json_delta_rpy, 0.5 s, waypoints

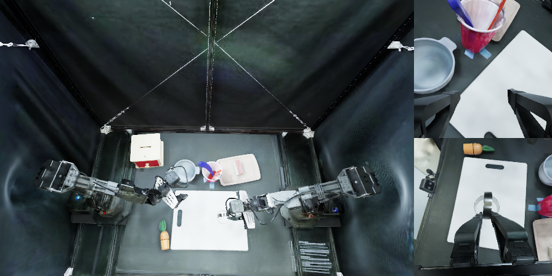R -66 -97 166, -15 68 -72, 98 18 -4, 13. L 42 115 146, 31 -63 -71, -75 -62 22, 57. Camera -211 20 1212, 44 -1 -90, 1 -100 2

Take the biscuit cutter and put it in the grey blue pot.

{"right": {"position": {"x": -1.6, "y": -36.9, "z": 6.1}, "rotation": {"roll": 1.1, "pitch": -2.4, "yaw": -8.7}, "grip": 0.00}, "left": {"position": {"x": -41.9, "y": -65.7, "z": 26.2}, "rotation": {"roll": 1.2, "pitch": -4.4, "yaw": -14.6}, "grip": 0.82}}
